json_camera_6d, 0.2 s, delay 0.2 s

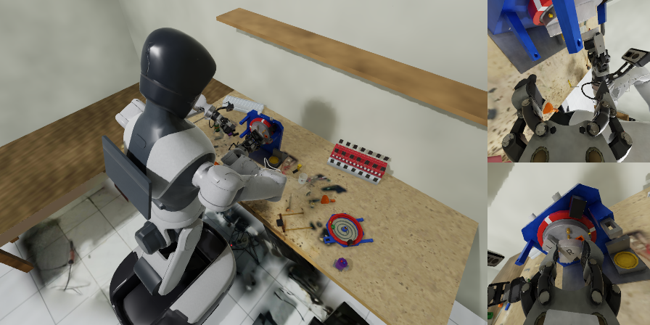R 88 -147 1364, 61 -59 53, 66 75 7, 44. L -63 -192 1406, 78 60 15, 23 -7 -97, 102. Camera 1164, 0 -63 -77
{"right": {"position": [0.088, -0.147, 1.364], "rotation": [0.438, -0.306, -0.845, 0.663, 0.745, 0.073], "gripper": 0.044}, "left": {"position": [-0.063, -0.192, 1.406], "rotation": [0.576, -0.794, 0.193, 0.234, -0.066, -0.970], "gripper": 0.102}}

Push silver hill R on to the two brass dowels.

{"right": {"position": [0.095, -0.159, 1.367], "rotation": [0.403, -0.325, -0.855, 0.696, 0.716, 0.056], "gripper": 0.000}, "left": {"position": [-0.063, -0.192, 1.406], "rotation": [0.574, -0.796, 0.192, 0.232, -0.067, -0.970], "gripper": 0.102}}
